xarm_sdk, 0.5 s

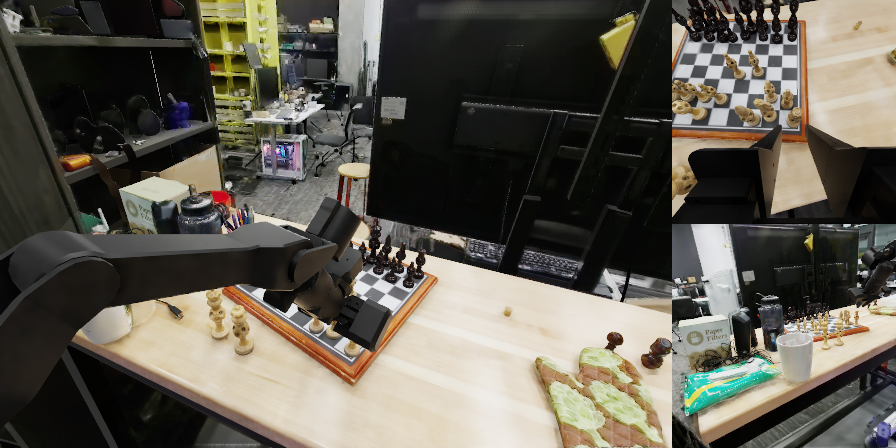R 394 -90 128, 56 -13 -82, -22 -98 0, 27. Camera 13 -218 524, 82 31 -48, 38 -93 4
arm.set_servo_cartesian([393.7, -90.1, 127.8, -180.0, -35.1, -12.7])
arm.set_gripper_position(269)

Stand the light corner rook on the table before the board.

arm.set_servo_cartesian([402.1, -99.3, 119.2, -180.0, -35.1, -13.4])
